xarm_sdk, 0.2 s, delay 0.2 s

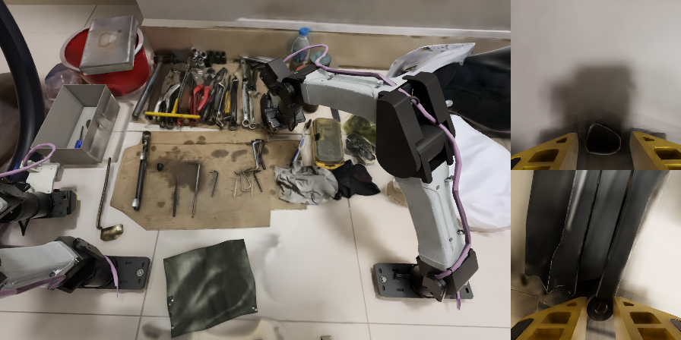R 432 -55 17, 29 9 -95, 32 -95 1, 17. L 169 535 19, 38 24 -89, 15 -97 -20, 35. Camera -32 2 617, 46 2 -89, 3 -100 -1
right.set_servo_cartesian([432.3, -54.6, 17.2, 179.4, -17.9, 19.0])
right.set_gripper_position(152)
left.set_servo_cartesian([168.5, 534.7, 19.5, -167.4, -24.1, 3.5])
left.set_gripper_position(314)

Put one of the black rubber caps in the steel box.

right.set_servo_cartesian([428.3, -55.8, 43.7, 179.4, -17.8, 19.0])
right.set_gripper_position(0)
left.set_servo_cartesian([168.4, 534.6, 19.5, -167.4, -24.1, 3.4])
left.set_gripper_position(108)
